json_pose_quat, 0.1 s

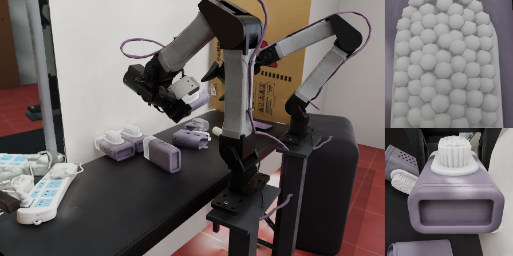R 250 -51 213, 39 85 -36, 82 -15 55, 90. L 304 61 172, 11 -90 -41, -81 15 -56, 72. Camera -272 868 447, 52 -79 -34, -83 -55 0
{"right": {"position": [0.250, -0.051, 0.213], "rotation": [0.143, -0.524, -0.637, -0.547], "gripper": 0.090}, "left": {"position": [0.304, 0.061, 0.172], "rotation": [0.206, 0.414, -0.731, 0.502], "gripper": 0.072}}

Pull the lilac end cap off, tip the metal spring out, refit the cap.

{"right": {"position": [0.262, -0.032, 0.205], "rotation": [0.138, -0.530, -0.631, -0.549]}, "left": {"gripper": 0.052}}
